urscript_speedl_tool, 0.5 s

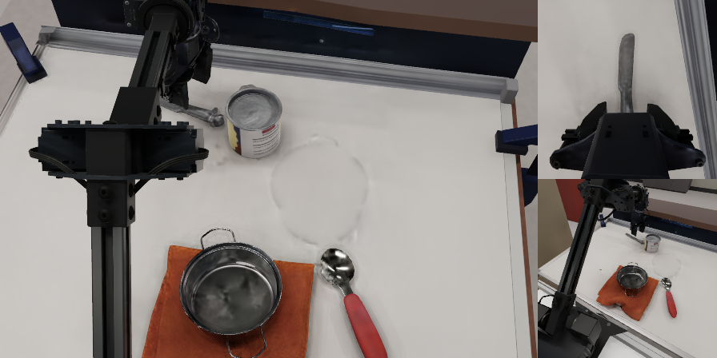R -95 550 510, -4 100 4, 43 -2 90, 41. Camera 596, 0 83 56, 100 0 0

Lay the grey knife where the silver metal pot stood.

speedl(in_tool([0.012, -0.007, 0.056, 0.00, 0.00, 0.00]), a=5)
rq_move(62)
